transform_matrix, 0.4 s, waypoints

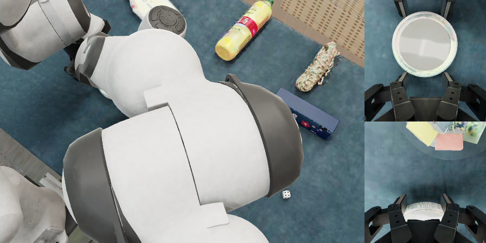R 390 260 28, -6 29 -96, -99 -17 1, 56. L 368 373 32, 5 -24 -97, -98 -18 0, 56. Camera 55 -116 902, 34 24 -91, 58 -82 0
right matrix: 0.159 -0.985 -0.059 0.390 -0.943 -0.170 0.286 0.260 -0.291 0.010 -0.957 0.028; gripper: 0.056
left matrix: 0.173 -0.984 0.046 0.368 -0.953 -0.179 -0.243 0.373 0.247 -0.001 -0.969 0.032; gripper: 0.056

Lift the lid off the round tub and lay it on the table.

right matrix: 0.161 -0.986 -0.052 0.393 -0.932 -0.169 0.321 0.277 -0.325 -0.003 -0.946 0.020
left matrix: 0.165 -0.985 0.039 0.376 -0.957 -0.170 -0.237 0.374 0.240 0.001 -0.971 0.026
